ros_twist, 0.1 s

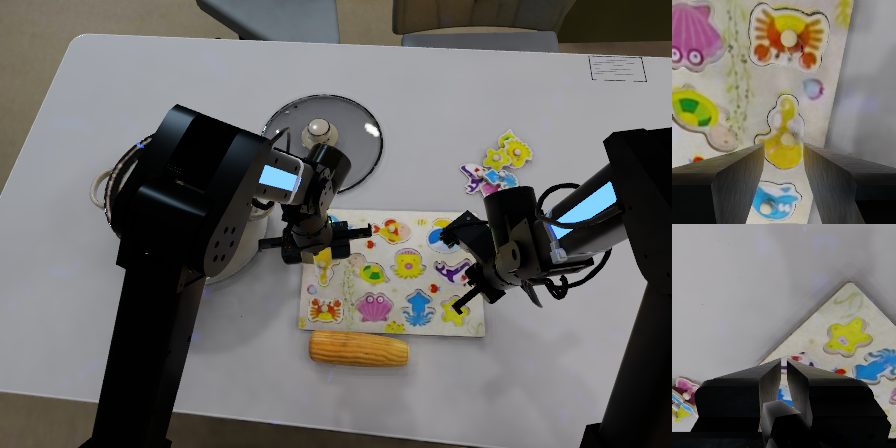R 305 -193 56, 25 4 -97, -58 81 -11, 5. L 350 67 47, 1 -5 -100, -6 100 -5, 28. Camera -1 0 850, 46 5 -89, -1 -100 -6

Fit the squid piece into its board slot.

right_twist: {linear: {x: 0.264, y: -0.079, z: 0.016}, angular: {x: 0.12, y: 0.15, z: -1.60}}
right_gripper: {position: 0.017}
left_twist: {linear: {x: -0.074, y: -0.074, z: 0.076}, angular: {x: -0.29, y: 0.00, z: 1.08}}
left_gripper: {position: 0.018}
